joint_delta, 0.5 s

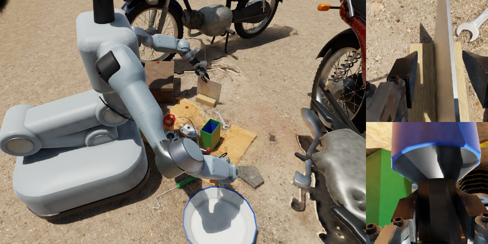R joints -32 32 -47 66 -153 -30 45, 336 -240 115, 4 76 -64, -100 2 -4, 32. L joints 28 -47 9 -47 -19 7 51, 617 337 188, 46 -51 -73, -76 -65 -3, 41. Camera -20 -871 1109, 24 66 -71, 94 -35 0

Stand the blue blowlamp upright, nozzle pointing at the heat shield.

R515405517643542566497468 L500500500500500500500501
